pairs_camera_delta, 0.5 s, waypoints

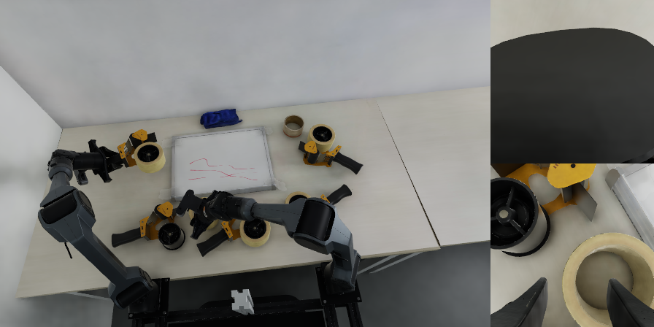R -155 178 940, -43 29 86, 37 -80 46, 47. L -479 -10 1049, 43 -2 90, -45 -87 20, 46. Camera 1001, -2 -50 -87

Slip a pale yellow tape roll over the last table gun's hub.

R: position x=-1 y=+0 z=+0 rotation rx=-0.2 ry=+0.4 rz=-0.3 grip=-1 | L: position x=-26 y=+31 z=+42 rotation rx=+0.0 ry=-1.4 rz=-1.7 grip=-45
